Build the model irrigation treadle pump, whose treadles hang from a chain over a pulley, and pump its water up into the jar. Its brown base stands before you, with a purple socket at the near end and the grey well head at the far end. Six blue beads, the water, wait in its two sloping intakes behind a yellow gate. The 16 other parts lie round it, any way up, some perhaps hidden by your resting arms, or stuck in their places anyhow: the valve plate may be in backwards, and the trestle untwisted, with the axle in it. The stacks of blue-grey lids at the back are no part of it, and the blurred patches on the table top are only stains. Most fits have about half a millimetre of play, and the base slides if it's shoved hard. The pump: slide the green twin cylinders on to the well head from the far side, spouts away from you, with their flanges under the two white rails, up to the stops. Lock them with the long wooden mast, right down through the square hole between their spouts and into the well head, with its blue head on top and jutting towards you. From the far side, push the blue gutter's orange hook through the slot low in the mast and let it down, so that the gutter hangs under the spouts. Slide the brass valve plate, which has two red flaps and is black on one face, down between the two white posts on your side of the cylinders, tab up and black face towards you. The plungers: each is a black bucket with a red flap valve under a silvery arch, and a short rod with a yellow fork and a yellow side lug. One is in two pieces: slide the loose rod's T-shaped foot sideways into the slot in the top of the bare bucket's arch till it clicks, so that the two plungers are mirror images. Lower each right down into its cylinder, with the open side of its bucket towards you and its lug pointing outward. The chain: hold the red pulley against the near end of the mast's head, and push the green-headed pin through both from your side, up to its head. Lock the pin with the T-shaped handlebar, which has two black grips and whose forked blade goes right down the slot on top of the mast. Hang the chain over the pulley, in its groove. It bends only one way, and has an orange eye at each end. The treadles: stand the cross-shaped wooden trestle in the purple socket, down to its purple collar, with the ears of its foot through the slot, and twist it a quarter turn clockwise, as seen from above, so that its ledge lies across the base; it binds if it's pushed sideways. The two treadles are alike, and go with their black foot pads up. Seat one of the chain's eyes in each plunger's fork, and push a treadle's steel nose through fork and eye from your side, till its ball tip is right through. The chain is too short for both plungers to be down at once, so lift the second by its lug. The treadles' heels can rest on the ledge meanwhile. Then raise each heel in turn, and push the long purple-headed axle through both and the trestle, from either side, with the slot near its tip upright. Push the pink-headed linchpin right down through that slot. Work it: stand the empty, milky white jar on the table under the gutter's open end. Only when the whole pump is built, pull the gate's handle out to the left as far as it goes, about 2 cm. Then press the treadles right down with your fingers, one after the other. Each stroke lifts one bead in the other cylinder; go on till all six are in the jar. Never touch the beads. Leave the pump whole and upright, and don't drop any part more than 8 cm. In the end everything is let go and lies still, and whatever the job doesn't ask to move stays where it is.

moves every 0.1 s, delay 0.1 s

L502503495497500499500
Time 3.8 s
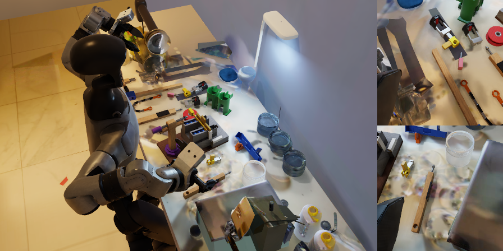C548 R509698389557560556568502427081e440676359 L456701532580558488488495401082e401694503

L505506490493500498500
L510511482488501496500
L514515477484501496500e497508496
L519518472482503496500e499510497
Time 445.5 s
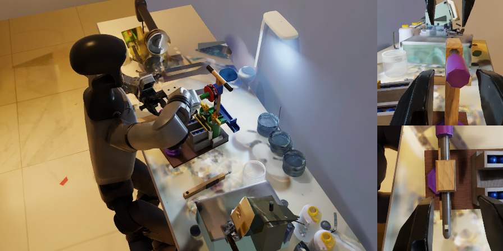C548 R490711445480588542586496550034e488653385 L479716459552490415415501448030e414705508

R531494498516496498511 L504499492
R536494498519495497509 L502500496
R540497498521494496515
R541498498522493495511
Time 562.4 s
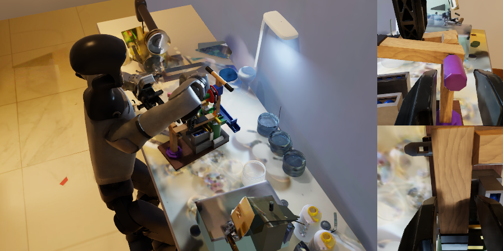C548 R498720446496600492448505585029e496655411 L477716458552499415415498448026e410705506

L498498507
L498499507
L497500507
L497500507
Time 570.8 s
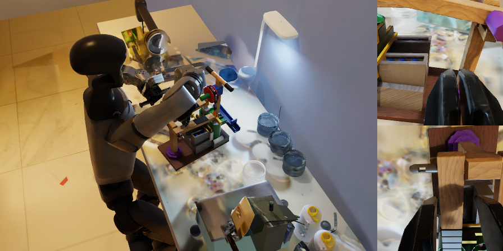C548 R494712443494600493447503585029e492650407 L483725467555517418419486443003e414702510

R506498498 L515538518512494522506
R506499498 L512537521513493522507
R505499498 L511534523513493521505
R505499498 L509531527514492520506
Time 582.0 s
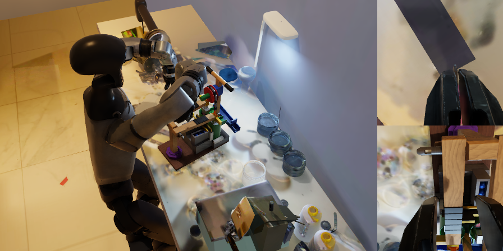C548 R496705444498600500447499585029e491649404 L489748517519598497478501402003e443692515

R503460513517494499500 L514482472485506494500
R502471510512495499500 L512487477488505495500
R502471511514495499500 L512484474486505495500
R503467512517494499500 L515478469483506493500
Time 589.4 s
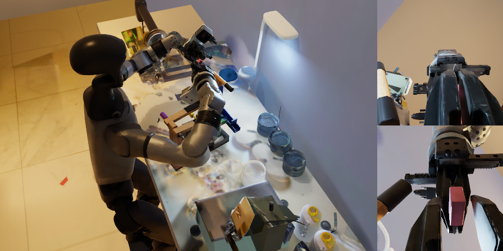C548 R506681479486520597422437502016e503678392 L511674479531457415421439502002e457701509

R500499501500500499491
R500499501500500499491
R500499501500500499491
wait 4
L500500500500500501518
L500500500500500501518
L500501500501500501511
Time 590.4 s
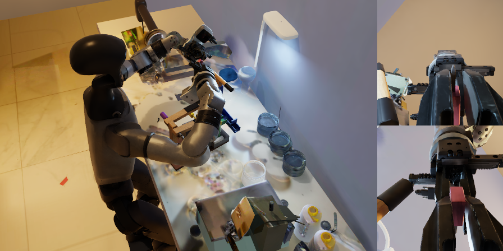C548 R506681479487521597422438503009e503678392 L511674479531457415421439502014e457701509

hold
hold
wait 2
L498504509
L495508517
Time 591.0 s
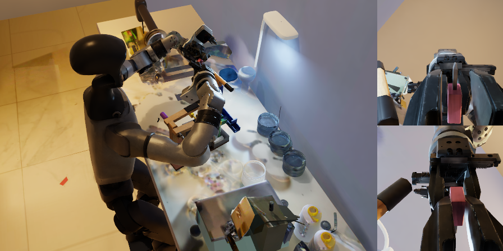C548 R506681479487521597422438503009e503678392 L511674479531457415421439502019e457701509

R501498492501501501491 L493511518502499499500
R503497485 L492510514504499498500
R502497483501503507491 L489509498509500496500
R500499487502505512491 L488507484513501494500
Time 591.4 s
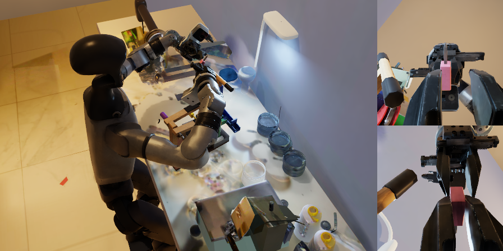C548 R508680476489519598422437504009e502678389 L508677484530459414420440500019e454700510

R500499489502508517491 L484508471517503491510
R502497490503509519491 L483508468519503489510
R501495491502508520491 L482513467520503488514
R500495493501508521491 L483517468520503488509
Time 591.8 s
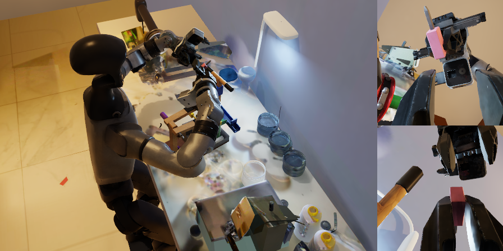C548 R509679472496516599436424509009e500678384 L502681474524476406415448492031e451702512

R499497496501505514491 L489513479513501492500
R498498497500504514491 L490515481512501492500
R497498497499503516491 L489520479514501492500
R497498497499503514491 L491519481512501493500
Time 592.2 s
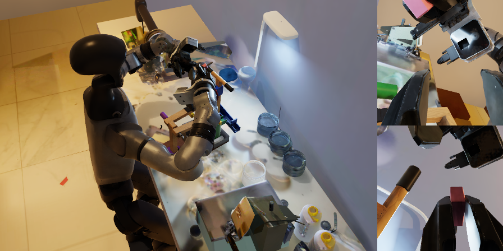C548 R509677470500515599452413513009e498678381 L498687465519491402410459486037e448703512

R495497498499502516491 L491521481512501493500
R494496498498501518491 L491526480513501492500
R495497498499500514491 L493520484510501494500
R494498498498500515491 L494518487508500494500
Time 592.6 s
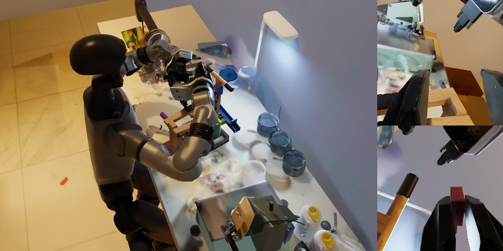C548 R508676470499516599469406515009e498677381 L494695458516505401407469483037e446705512

R492499498497499518491 L495520488508500495500
R489499498496498522491 L496515491506500496500
R489500497495497523491 L500507496503499498500
R489502496494496523491 L502502500
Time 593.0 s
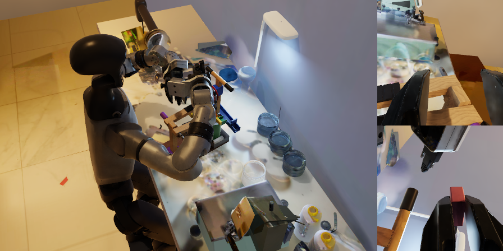C548 R505675469495519598489402518009e497677380 L491700454515513402405475482037e444707511

R490504495494496523491 L502501501
R492505493494496523491
R492506492494495522491
R493508491494495522491
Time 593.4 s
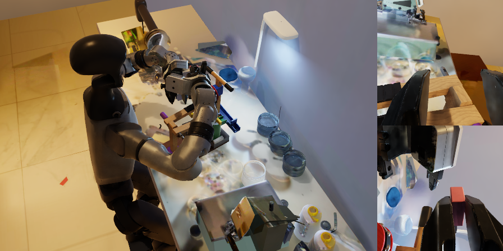C548 R502675467485523596514404525009e497676380 L492700454516514402405476481037e444707511

R494510489494496523491
R495512488493496523491
R495513487493496522491
R496514486493496522491
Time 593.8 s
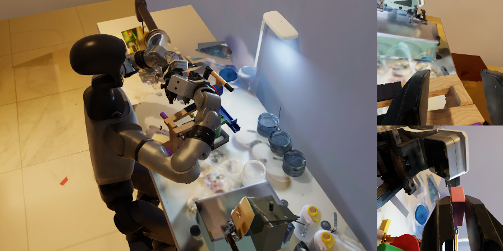C548 R500679464474526593536413534009e496677379 L492700454516513402405475481037e444707511

R497515485493497522491
R497516484494497522491
R496517483494497522491
R496517482494497522491
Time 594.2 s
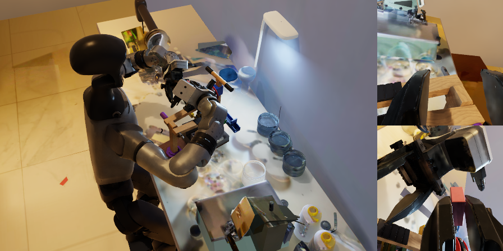C548 R499684458465526590556429542009e495679377 L492700454517513402405475481037e444707511

R496517481493497522491
R495517481493498522491
R495517480494498522491
R493518480494498522491
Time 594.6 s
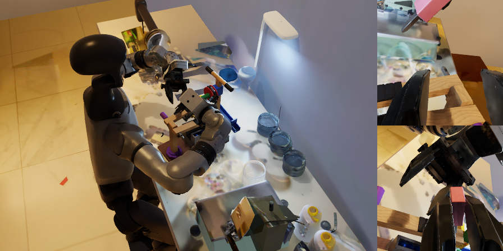C548 R498690452457524587571449549009e493680374 L492700454517513402405475480037e444707511

R492518479494498522491
R492517479494499522491
R491516479494499522491
R493510486496499515491
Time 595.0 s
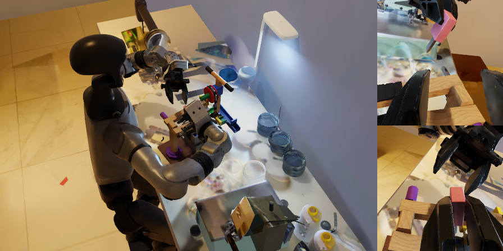C548 R496697445450519585580473553009e490681371 L492700454517513402405475480037e444707511

R492509487497499514491
R492509487497499514491
R493508488497499513491
R493507490497499511491
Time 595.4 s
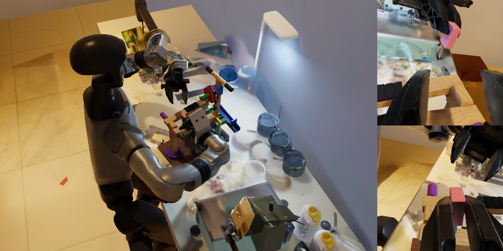C548 R495700440447515584583488554009e488682370 L492700454517513402405475480037e444707511

R494507491497499510491
R495506492498500509491
R496506495499500506491
R497507497500500503491
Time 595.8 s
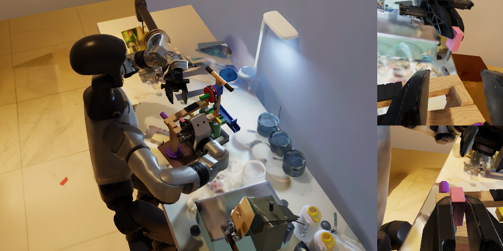C548 R493702437446512583584498555009e488682369 L492700454517513402405475480037e444707511

R497508498
R498508498
R498509498
R498508498
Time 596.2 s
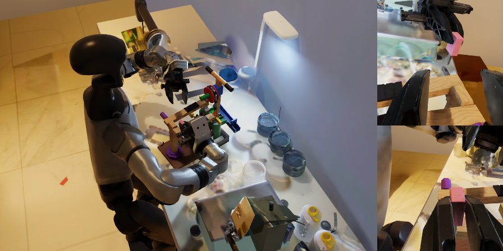C548 R493704437445511583584499555009e488683369 L492700454517513402405475480037e444707511

R498506498
R498503498
R498503499
R498503499
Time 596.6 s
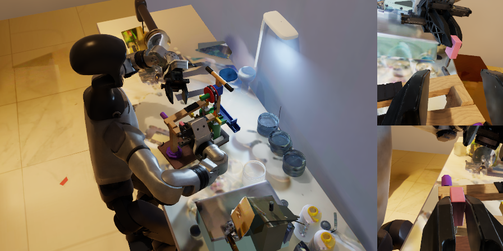C548 R493705437445511583583499555009e488683369 L492700454517513402405475480037e444707511

R498502499
R498502498
R498502498
R498502498
R498502499
R498502499
R498502498
R498502498
R498502498
R498502499
R498502498
R498502498
R498502498
R498502498
R499502498
R499502499
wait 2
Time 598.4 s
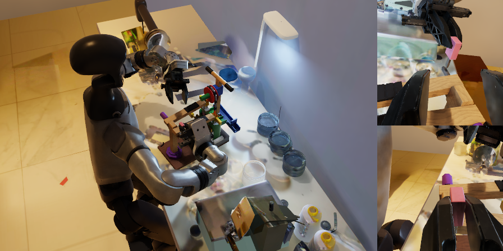C548 R493705437446511583584499555009e488683369 L492700454517513402405475480037e444707511

R499501500499500501491
R499502499
R499503499
R499503499498500500491
R499504499
R499505500
R500505500
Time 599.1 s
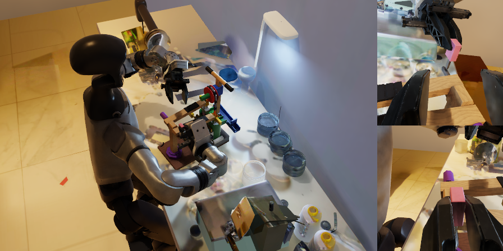C548 R493706436446512583584500555009e488683369 L492700454517513402405475480037e444707511

R500506500
R500506500
R500506500
R500505500
